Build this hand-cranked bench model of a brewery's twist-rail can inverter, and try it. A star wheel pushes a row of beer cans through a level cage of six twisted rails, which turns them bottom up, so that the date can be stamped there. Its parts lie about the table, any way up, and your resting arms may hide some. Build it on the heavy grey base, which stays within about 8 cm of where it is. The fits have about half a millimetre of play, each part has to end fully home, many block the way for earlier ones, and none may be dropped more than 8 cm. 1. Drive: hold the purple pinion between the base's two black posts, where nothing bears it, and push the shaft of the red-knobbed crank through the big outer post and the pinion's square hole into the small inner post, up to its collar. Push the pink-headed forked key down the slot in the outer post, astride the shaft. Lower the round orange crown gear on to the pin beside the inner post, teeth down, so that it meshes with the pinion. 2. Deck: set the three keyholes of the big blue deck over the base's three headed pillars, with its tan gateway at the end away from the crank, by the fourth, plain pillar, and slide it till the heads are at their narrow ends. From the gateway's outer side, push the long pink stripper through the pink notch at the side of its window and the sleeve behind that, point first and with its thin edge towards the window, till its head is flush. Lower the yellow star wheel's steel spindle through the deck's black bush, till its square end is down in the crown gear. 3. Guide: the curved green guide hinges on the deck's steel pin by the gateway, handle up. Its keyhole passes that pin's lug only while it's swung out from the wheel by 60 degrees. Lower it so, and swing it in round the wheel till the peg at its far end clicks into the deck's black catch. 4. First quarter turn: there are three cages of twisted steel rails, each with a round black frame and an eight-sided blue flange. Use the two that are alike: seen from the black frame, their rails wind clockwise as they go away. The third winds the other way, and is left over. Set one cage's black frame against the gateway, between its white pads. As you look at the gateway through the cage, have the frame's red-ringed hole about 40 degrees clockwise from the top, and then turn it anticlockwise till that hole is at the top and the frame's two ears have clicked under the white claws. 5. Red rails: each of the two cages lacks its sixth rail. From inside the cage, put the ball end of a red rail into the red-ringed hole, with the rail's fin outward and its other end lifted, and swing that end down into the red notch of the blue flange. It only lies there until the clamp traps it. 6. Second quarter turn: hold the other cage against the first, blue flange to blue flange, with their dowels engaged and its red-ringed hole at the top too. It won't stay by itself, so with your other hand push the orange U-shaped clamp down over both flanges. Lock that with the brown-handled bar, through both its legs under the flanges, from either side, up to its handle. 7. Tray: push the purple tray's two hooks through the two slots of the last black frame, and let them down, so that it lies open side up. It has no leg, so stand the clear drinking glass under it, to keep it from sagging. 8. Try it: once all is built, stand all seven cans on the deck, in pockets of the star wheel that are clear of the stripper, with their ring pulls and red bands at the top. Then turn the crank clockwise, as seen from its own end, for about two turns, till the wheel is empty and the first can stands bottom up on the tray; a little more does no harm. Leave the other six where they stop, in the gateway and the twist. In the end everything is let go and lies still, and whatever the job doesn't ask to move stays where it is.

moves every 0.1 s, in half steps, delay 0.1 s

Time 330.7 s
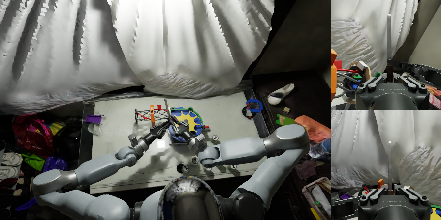C563 R501741360439512579579518559015e631691306 L509752359575503566560454434015e379716263

R533496462
R533494462
R519496476 L501490473487508498490
R508500494 L502480443475516498490
L502476456486512499490
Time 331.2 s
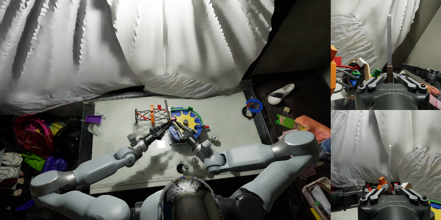C563 R507740353439512578579518558015e636691300 L508752356577507563557449436015e377714262

Re495488504 L505478454485514497490
Re497488505 L504486439473518496490
L497488440472520495490
L495500444471518490490
L485516455471514490490
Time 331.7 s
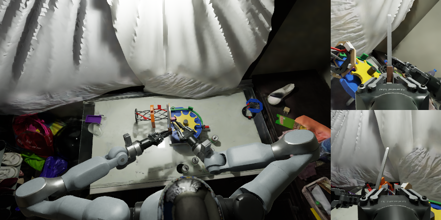C563 R507740353439512578579518559015e636690301 L509748341586516548545433441015e373705253

L481524459471514490490
L475536464468514487490
L473544468468512487490
L470556473468508487490e502516493
L468560475469506485490e503522495
